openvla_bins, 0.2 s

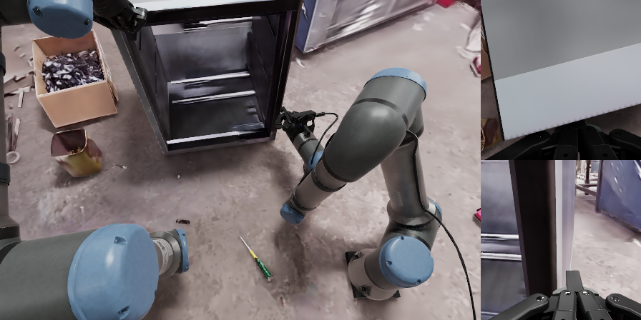R 163 -187 1015, -28 -69 67, 96 -24 16, 0. L -263 -307 651, 2 11 99, 100 6 -2, 1. Camera 938, 1 -53 -85

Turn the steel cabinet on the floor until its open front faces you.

129 127 129 128 128 128 0 128 129 128 128 128 128 2
